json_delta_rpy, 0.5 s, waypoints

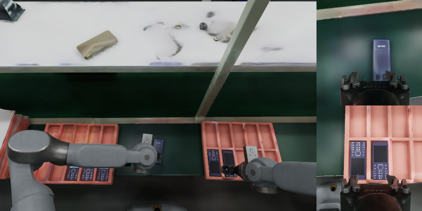R 299 -336 109, 19 -1 -98, -4 -100 0, 71. L 383 36 48, 25 -6 -97, -13 -99 3, 70. Camera 155 3 1024, 47 -1 -88, -1 -100 1

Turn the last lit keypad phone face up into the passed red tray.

{"right": {"position": {"x": 0.1, "y": 0.3, "z": 0.3}, "rotation": {"roll": 0.4, "pitch": -0.4, "yaw": 0.1}}, "left": {"position": {"x": -2.3, "y": -29.9, "z": -4.3}, "rotation": {"roll": 1.5, "pitch": -0.4, "yaw": -0.1}}}
